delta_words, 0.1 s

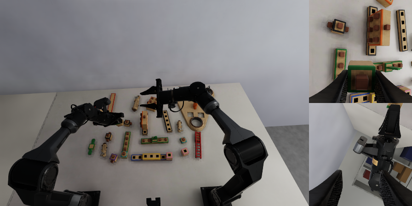R -60 535 437, -94 31 15, 0 44 -90, 46. L -208 693 427, 38 86 33, 91 -41 1, 31. Camera 887, -2 79 62, 100 3 0

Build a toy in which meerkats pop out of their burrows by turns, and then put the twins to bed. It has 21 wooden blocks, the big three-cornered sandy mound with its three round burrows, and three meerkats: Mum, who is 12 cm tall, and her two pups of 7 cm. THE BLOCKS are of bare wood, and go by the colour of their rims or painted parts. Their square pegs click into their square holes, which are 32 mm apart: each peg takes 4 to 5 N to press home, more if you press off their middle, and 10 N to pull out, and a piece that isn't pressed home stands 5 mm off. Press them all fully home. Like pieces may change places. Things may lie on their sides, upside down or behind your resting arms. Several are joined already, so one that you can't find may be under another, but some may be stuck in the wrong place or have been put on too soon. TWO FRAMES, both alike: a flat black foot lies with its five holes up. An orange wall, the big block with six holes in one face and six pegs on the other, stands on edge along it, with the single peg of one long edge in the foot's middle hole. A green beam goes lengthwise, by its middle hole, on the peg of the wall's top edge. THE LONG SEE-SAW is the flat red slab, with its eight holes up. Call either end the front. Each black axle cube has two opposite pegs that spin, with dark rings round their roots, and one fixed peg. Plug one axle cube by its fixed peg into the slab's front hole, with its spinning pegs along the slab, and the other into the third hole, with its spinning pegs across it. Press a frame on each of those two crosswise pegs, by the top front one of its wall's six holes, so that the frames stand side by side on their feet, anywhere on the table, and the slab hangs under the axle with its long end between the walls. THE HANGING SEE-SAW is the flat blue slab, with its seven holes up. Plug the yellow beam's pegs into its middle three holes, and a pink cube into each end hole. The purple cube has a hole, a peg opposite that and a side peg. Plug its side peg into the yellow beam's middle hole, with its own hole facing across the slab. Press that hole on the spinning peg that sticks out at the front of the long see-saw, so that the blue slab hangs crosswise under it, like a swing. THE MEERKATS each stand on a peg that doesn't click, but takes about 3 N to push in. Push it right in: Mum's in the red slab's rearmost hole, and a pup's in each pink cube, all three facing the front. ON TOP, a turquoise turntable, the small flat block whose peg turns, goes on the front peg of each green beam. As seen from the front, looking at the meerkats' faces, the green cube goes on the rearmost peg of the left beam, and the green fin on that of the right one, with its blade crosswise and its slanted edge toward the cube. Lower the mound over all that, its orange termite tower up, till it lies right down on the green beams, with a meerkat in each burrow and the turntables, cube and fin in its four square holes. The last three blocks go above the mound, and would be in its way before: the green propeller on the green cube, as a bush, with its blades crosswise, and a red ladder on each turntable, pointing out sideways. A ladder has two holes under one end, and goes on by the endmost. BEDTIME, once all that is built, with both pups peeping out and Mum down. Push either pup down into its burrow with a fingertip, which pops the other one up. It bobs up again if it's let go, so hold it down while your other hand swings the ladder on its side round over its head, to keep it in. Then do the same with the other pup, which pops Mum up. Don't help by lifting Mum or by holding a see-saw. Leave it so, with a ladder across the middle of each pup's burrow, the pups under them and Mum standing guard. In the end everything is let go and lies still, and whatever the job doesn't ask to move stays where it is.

R right 26 up 23 near 3 tipaway 3 cw 3 tipright 1 close 1 L right 2 down 41 away 5 tipnear 3 cw 1 tipleft 9 close 31
